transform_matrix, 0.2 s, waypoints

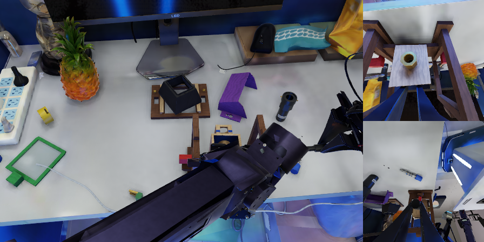R 301 -374 111, 10 41 -91, -96 27 2, 14. L 335 -178 108, 67 -16 -73, 26 96 3, 18. Camera 71 -12 607, 59 -15 -80, -25 -97 0
right matrix: -0.249 -0.963 0.098 0.301 -0.871 0.267 0.413 -0.374 -0.424 0.018 -0.905 0.111; gripper: 0.014
left matrix: -0.695 0.262 0.670 0.335 0.213 0.965 -0.155 -0.178 -0.687 0.035 -0.726 0.108; gripper: 0.018

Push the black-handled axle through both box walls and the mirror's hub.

right matrix: -0.233 -0.964 0.129 0.301 -0.839 0.266 0.474 -0.365 -0.491 0.002 -0.871 0.107; gripper: 0.000
left matrix: -0.695 0.260 0.670 0.335 0.212 0.965 -0.155 -0.178 -0.687 0.034 -0.726 0.109; gripper: 0.000
